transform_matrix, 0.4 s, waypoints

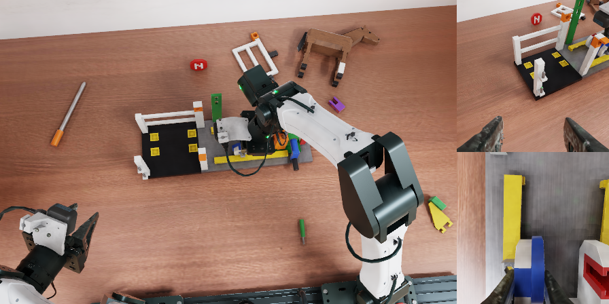R 360 -14 57, -2 31 -95, 100 6 0, 17. L 190 308 218, 80 -40 -45, -44 -90 1, 40. Camera 49 61 910, 33 -4 -94, -8 -100 1
right matrix: -0.059 0.998 -0.017 0.360 0.949 0.061 0.310 -0.014 0.310 0.002 -0.951 0.057; gripper: 0.017
left matrix: 0.407 -0.443 0.799 0.190 -0.193 -0.897 -0.398 0.308 0.893 0.008 -0.450 0.218; gripper: 0.040

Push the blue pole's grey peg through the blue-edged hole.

right matrix: -0.055 0.998 -0.015 0.361 0.949 0.057 0.310 -0.013 0.310 0.003 -0.951 0.058; gripper: 0.031
